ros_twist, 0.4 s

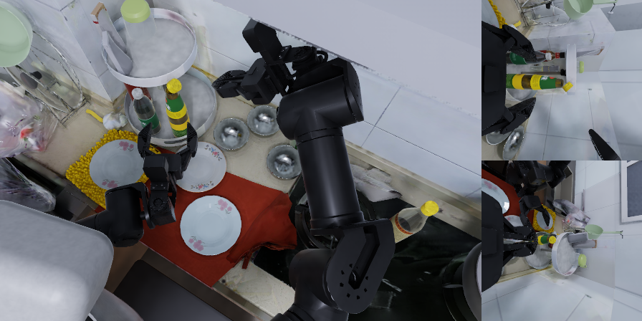R 570 77 339, -6 81 -58, 100 7 0, 0. L 501 190 189, 85 53 -2, 53 -85 -2, 92. Camera 175 -227 974, 37 22 -90, 52 -86 0

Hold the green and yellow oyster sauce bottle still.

right_twist: {linear: {x: 0.000, y: 0.000, z: -0.001}, angular: {x: 0.00, y: 0.00, z: 0.00}}
right_gripper: {position: 0.000}
left_twist: {linear: {x: 0.018, y: -0.010, z: 0.008}, angular: {x: 0.00, y: -0.03, z: 0.07}}
left_gripper: {position: 0.092}
